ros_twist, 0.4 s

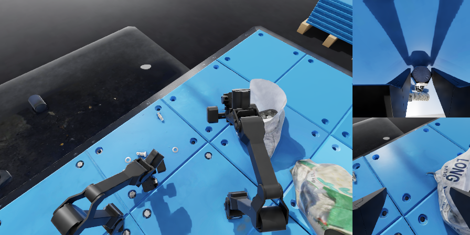R 351 -253 260, 73 -1 -68, -2 -100 0, 86. L 220 122 17, 42 8 -90, -22 98 -2, 23. Camera -101 -13 944, 54 -4 -84, -10 -99 -2

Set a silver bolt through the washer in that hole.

right_twist: {linear: {x: 0.000, y: 0.000, z: 0.001}, angular: {x: 0.00, y: 0.00, z: 0.00}}
right_gripper: {position: 0.086}
left_twist: {linear: {x: 0.019, y: 0.048, z: 0.138}, angular: {x: -0.23, y: -0.14, z: 0.53}}
left_gripper: {position: 0.000}
